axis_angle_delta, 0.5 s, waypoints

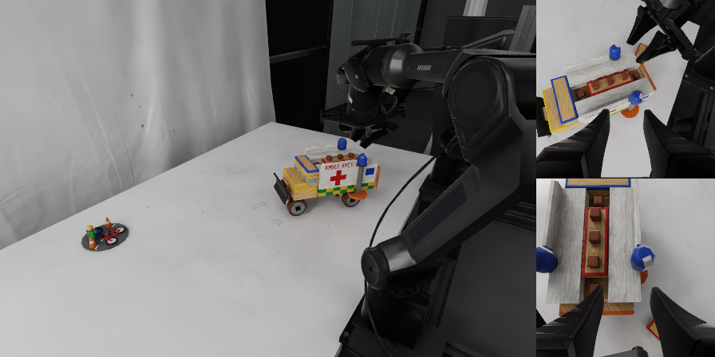R 219 -130 170, 36 46 -81, 75 -66 -4, 46. L 175 33 253, 23 -64 -73, -90 -43 10, 35. Camera -47 715 497, 50 -73 -47, -83 -56 0

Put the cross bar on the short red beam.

right position: 2.3 -4.3 0.7; rotation: 0.20 0.54 -0.82 33.9; gripper: 4.5
left rotation: 0.04 -0.39 0.92 0.1; gripper: 3.6
